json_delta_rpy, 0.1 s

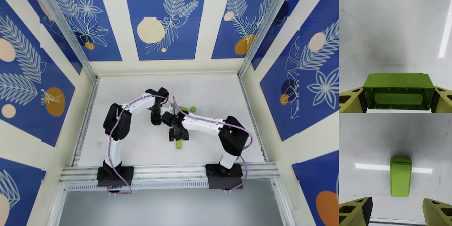R 172 -55 71, -1 1 -100, 5 -100 -1, 54. L 326 72 59, 2 -1 -100, -100 1 -2, 63. Camera -167 -5 965, 51 0 -86, -2 -100 -1

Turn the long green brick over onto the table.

{"right": {"rotation": {"roll": 0.1, "pitch": 0.0, "yaw": -0.1}}, "left": {"grip": 0.24}}
